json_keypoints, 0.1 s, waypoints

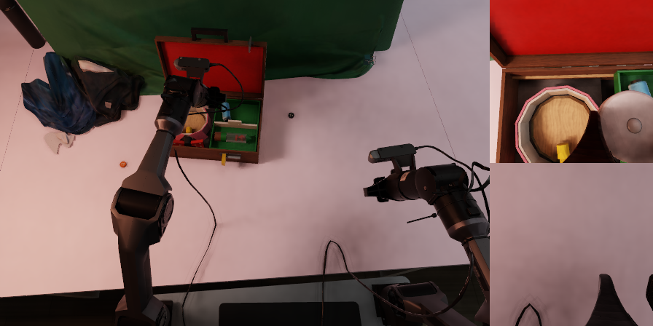R 246 -278 166, 30 2 -95, 9 -100 0, 32. L 548 150 165, 53 -10 -84, -19 -98 0, 50. Camera -2 56 903, 42 -1 -91, -7 -100 -2
{"right": {"points": [210.1, -280.4, 280.3, 244.0, -251.6, 165.8, 248.5, -303.9, 166.0]}, "left": {"points": [485.3, 161.7, 266.4, 541.9, 115.5, 165.0, 554.8, 184.0, 165.0]}}

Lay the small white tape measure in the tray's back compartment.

{"right": {"points": [210.4, -279.8, 280.5, 244.4, -251.1, 166.0, 248.9, -303.4, 166.2]}, "left": {"points": [485.9, 117.0, 252.0, 545.4, 78.6, 150.2, 553.4, 140.8, 150.7]}}
